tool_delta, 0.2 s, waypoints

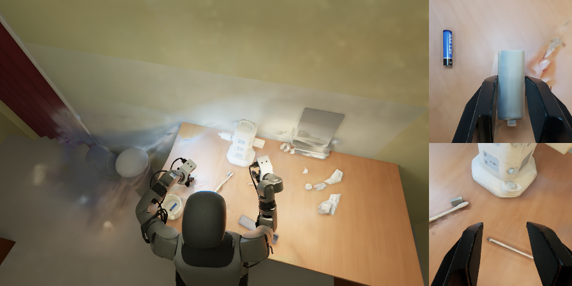R 189 922 468, -25 68 69, 94 1 33, 38. L -118 1020 482, 37 85 38, 72 0 -69, 23. Camera 1074, 0 83 56, 100 0 0

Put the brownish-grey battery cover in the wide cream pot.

R500500500500500500501 L466520408497501502477
